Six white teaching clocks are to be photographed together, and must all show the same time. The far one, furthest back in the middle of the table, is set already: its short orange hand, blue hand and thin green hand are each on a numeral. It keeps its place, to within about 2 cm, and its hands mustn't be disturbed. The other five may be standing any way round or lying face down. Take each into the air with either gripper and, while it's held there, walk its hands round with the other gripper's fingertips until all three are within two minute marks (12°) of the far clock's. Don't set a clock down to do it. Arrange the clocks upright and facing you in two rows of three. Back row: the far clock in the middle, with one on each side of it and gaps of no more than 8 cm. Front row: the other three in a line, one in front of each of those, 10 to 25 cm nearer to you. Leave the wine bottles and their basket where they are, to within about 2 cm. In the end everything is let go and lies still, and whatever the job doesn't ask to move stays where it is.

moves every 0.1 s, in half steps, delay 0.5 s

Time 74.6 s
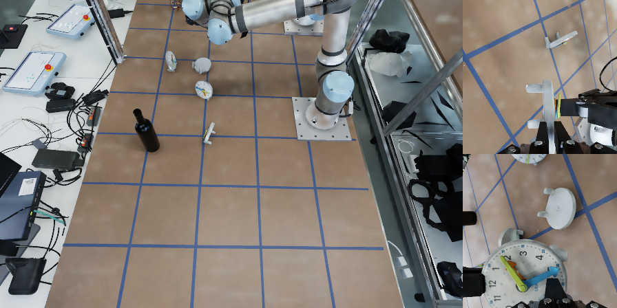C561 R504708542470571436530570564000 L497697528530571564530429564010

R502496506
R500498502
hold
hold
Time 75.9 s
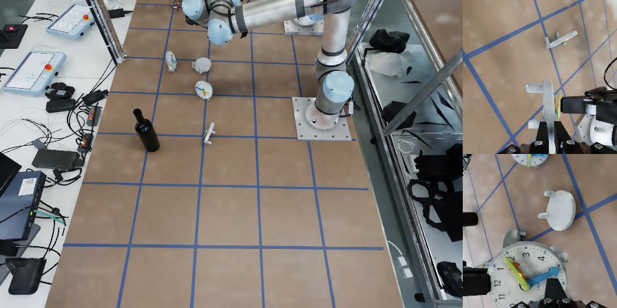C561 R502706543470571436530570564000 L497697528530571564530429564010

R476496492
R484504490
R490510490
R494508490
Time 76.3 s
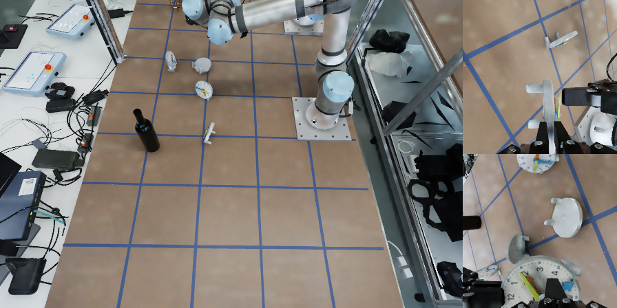C561 R497703542470571436530570564000 L497697528530571564530429564010

R496508492
R500500488
R504496484
R504488478
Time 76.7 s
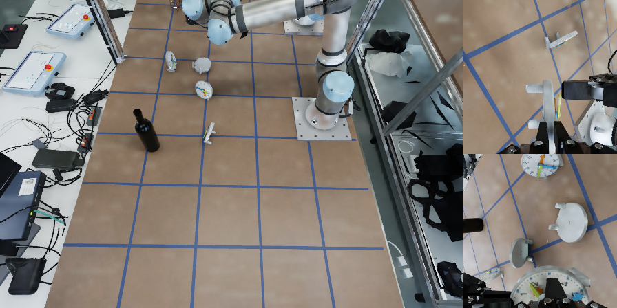C561 R494702542470571436530570564000 L497697528530571564530429564010

R504484474
R503480472
R505478472
R511478472
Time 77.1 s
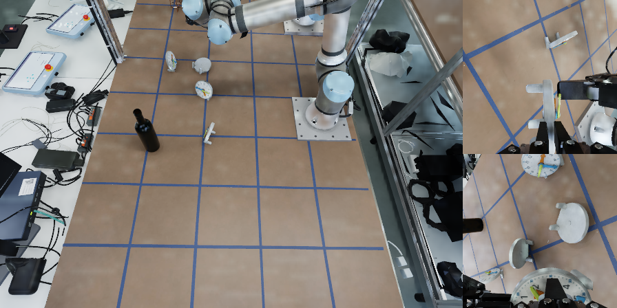C561 R494703540470571436530570564000 L497697528530571564530429564010

R515480472
R519484472
R524486474
R528490477
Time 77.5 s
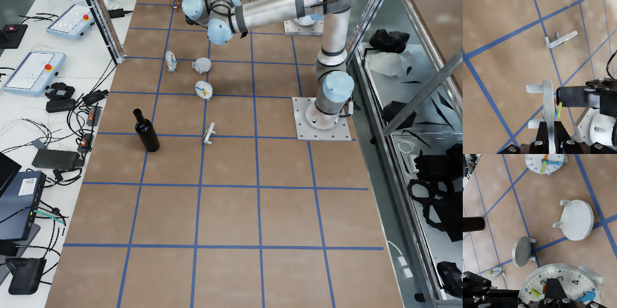C561 R495701538470571436530570564000 L497697528530571564530429564010

R530494479
R534502485
R536506489
R534510495
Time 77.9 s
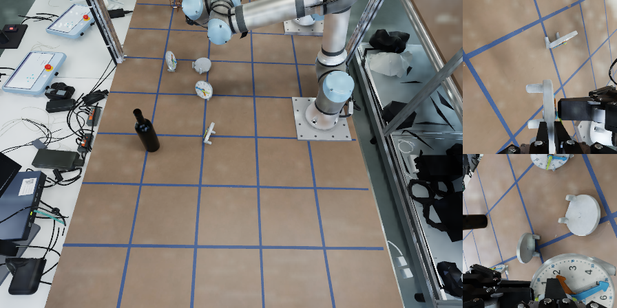C561 R497699534470571436531570564000 L497697528530571564530429564010

R534514499
R532518503
R530520507
R528522509
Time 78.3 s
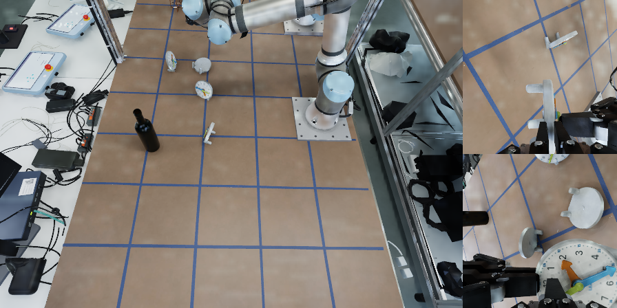C561 R501698532470571436530570564000 L497697528530571564530429564010

R526520510
R520516510
R518514508
R514512506
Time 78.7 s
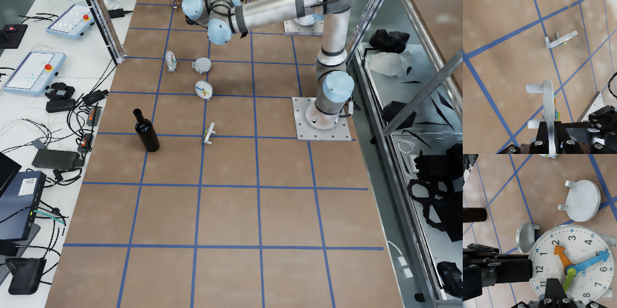C561 R505700532470571436530570564000 L497697528530571564530429564010

R510510504
R508508504
R506502502
R506498502
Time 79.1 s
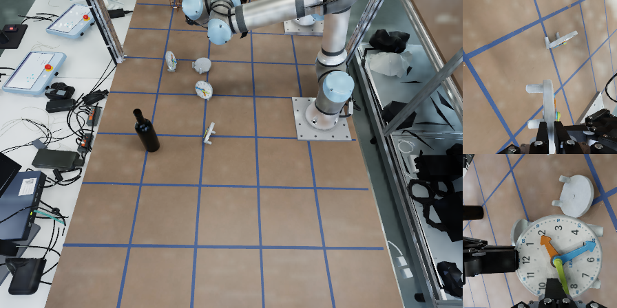C561 R507702533470571436530570564000 L497697528530571564530429564010

R506492504
R506488508
R508480514
R510472520
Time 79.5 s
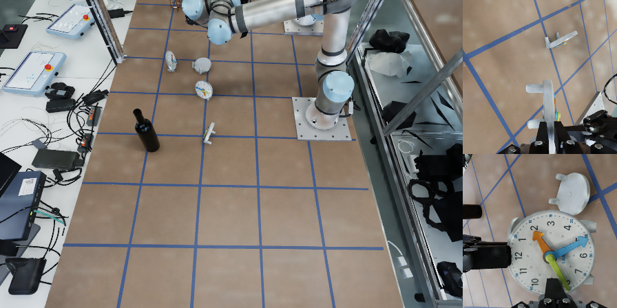C561 R509703534470571436530570564000 L497697528530571564530429564010

R512468522
R510472520
R508480514
R504488508
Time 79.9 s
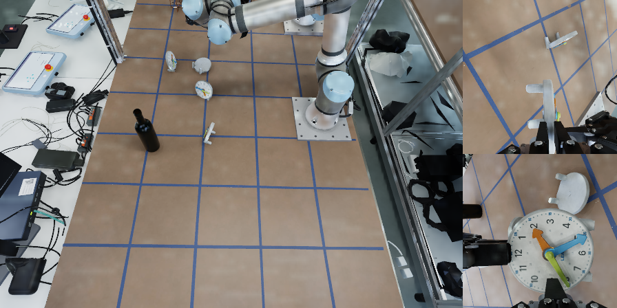C561 R509702534470571436530570564000 L497697528530571564530429564010

R502494504
hold
hold
hold
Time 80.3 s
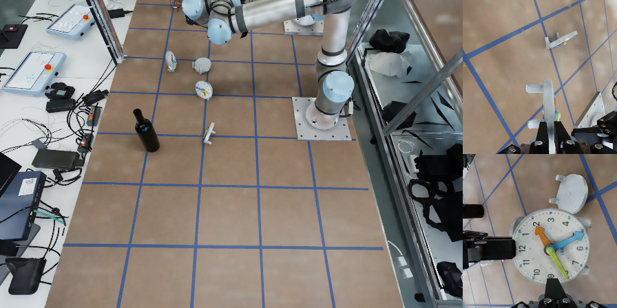C561 R510699537470571436530570564000 L497697528530571564530429564010

hold
hold
L494500498500502502490
L478504492498508506490
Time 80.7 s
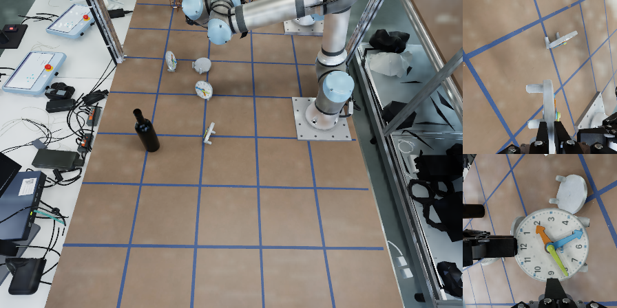C561 R511698538470571436530570564000 L497697528530571564530429564010

L452510481494516512490
L421518467490526518490
L389528454486538526490
L361538441483550530490
L339548427481560534490
L322556415479570536490
L314564405477578536490
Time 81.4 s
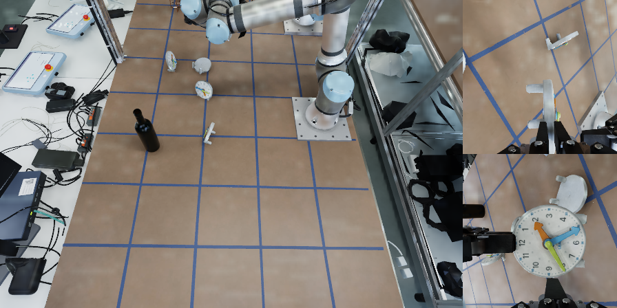C561 R511698538470571436530570564000 L492698526531573561537432564010

L312572397477584534490
L316578393475586532490
L324582391474586526490
L338582393476584522490
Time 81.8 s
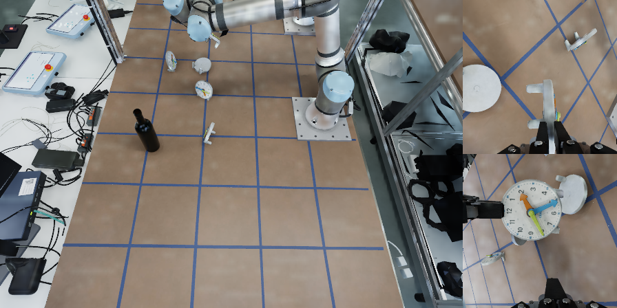C561 R511698537470571436530570564000 L476702519532581549556442559010

L354578397476580518490
L374574404480574514490
L396564416482566510490
L419554431484554506490
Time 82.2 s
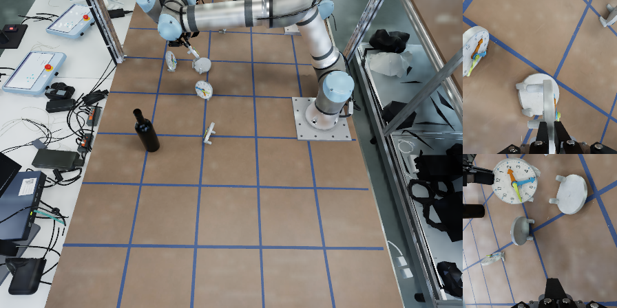C561 R511698537470571436530570564000 L451712505533591527583459537010

L443540451488540502490
L465528469492526502490
L482516482496516500490
L492510492498508500490
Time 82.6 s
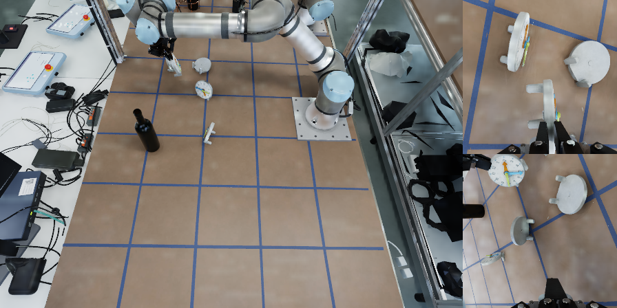C561 R511698537470571436530570564000 L435720494532594508594467512010

L496506496
L498504500
hold
hold
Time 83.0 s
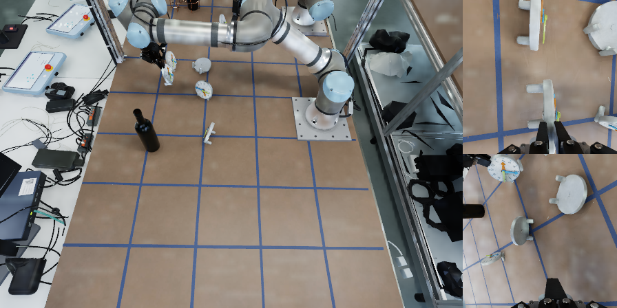C561 R511698537470571436530570564000 L429724489531595501595469501010

hold
L500516500
L500546500
L500560500
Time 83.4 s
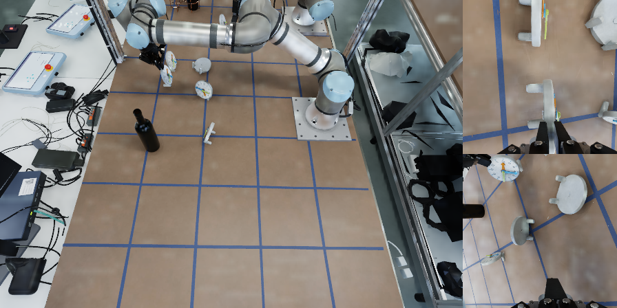C561 R511698537470571436530570564000 L429724488531595500595469500010

L502554500
L502538500
L502522500
L500512500
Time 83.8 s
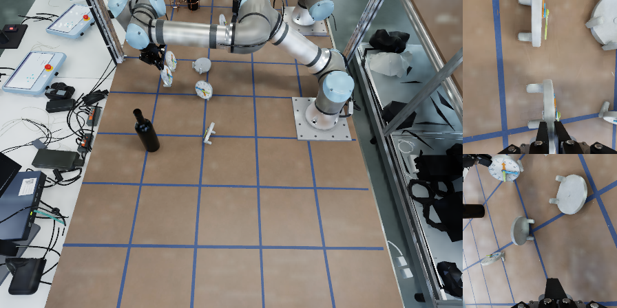C561 R511698537470571436530570564000 L429725489531595500595469500010

L500506500
hold
hold
L500500500500500500530
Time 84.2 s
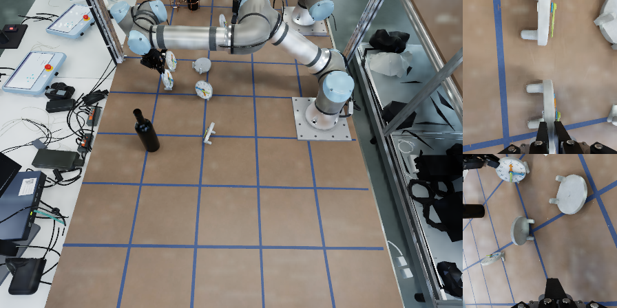C561 R511698537470571436530570564000 L429731489532595500595468500010

L500498500500500500530
L500498500500500500530
L500496500500500500530
L498492500500500500521
